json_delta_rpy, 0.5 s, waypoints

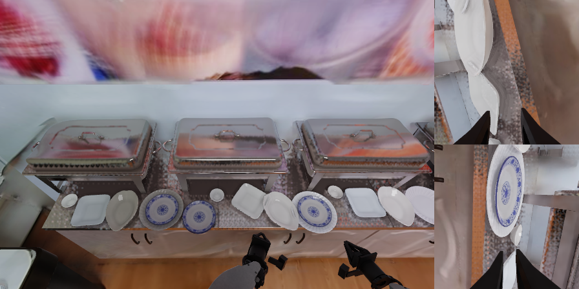R 417 -454 90, 89 20 -40, 39 9 91, 12. L 448 -122 72, 72 -33 -61, -55 26 -80, 29. Base. Camera 159 62 980, 66 -1 -75, 0 -100 0

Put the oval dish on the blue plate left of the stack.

{"right": {"rotation": {"roll": 0.0, "pitch": 0.1, "yaw": 0.0}, "grip": 0.14}, "left": {"position": {"x": 15.4, "y": -89.3, "z": -0.6}, "rotation": {"roll": 0.0, "pitch": 1.3, "yaw": -3.1}, "grip": 0.35}}
